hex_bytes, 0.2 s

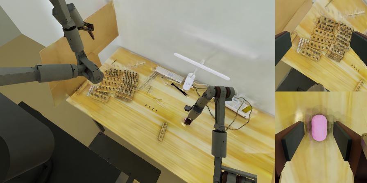R 302 828 316, 1 100 0, 59 0 81, 43. L -261 497 613, 12 96 26, 98 -16 13, 78. Camera 853, 0 85 53, 100 0 0

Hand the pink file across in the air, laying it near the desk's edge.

80680381E80080080071B800800800800800800006
